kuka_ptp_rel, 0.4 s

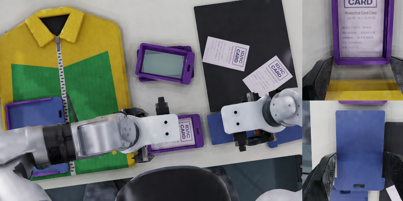R joints -70 -81 110 -15 34 4 25, 169 -164 28, -2 41 -91, 100 3 -1, 59. L joints -60 39 -77 -24 -46 64 -10, 170 9 16, -1 -34 -94, -100 1 1, 67. Camera 93 17 987, 15 -2 -99, -14 -99 0

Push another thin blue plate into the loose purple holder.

R: PTP_REL {A1 0.07, A2 0.84, A3 -0.46, A4 -0.98, A5 0.60, A6 1.65, A7 -1.35}
R: GRIP(47.7)
L: PTP_REL {A1 0.00, A2 -0.34, A3 0.22, A4 -0.23, A5 -0.06, A6 0.56, A7 0.00}
L: GRIP(51.6)
